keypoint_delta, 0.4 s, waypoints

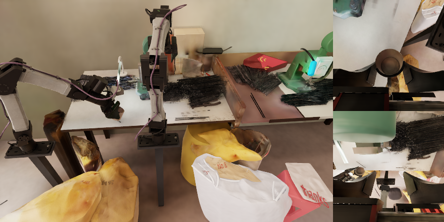R -20 502 922, -5 88 47, 100 1 7, 87. L -269 739 783, 63 71 31, 44 0 -90, 74. Camera 818, 0 68 73, 100 0 0

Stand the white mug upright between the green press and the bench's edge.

R500500500 L554516513526450532543449501
